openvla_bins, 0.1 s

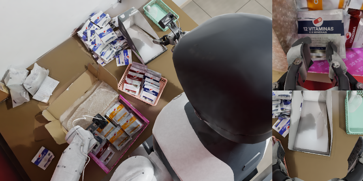R 127 -287 1043, -59 -39 71, 71 -67 22, 120. L -223 244 1028, -5 22 97, 76 64 -10, 25. Camera 1125, 0 -26 -96

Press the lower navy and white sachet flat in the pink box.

128 128 128 128 128 128 255 129 128 128 128 128 128 50
